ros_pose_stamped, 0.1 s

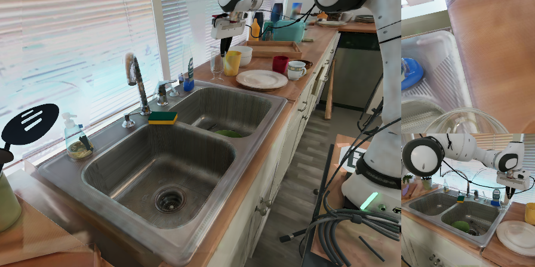R 688 -322 156, 21 -1 -98, -23 -97 -4, 6. Camera 199 654 445, 45 -68 -58, -85 -53 -3
pose: {position: {x: 0.6876, y: -0.3222, z: 0.1560}, orientation: {x: -0.987, y: 0.117, z: -0.106, w: 0.007}}
gripper: {position: 0.0060}

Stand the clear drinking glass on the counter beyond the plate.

pose: {position: {x: 0.6923, y: -0.3550, z: 0.1528}, orientation: {x: -0.987, y: 0.123, z: -0.105, w: 0.009}}
gripper: {position: 0.0000}
